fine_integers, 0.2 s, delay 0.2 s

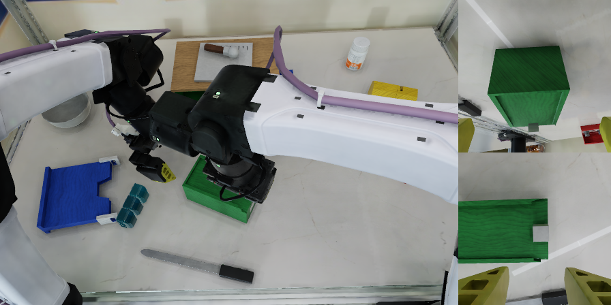R 209 10 135, 23 -10 -97, -46 -89 -2, 39. L 290 125 103, -16 -44 -88, 90 -43 5, 93. Camera -41 14 619, 54 4 -84, -1 -100 -5
20935,1044,13549,29913,-7250,3850,3925,29031,12485,10287,23662,14721,-5474,9279

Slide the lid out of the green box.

21029,629,12633,29833,-6698,3871,3986,27959,11423,8752,23614,14910,-6305,9280
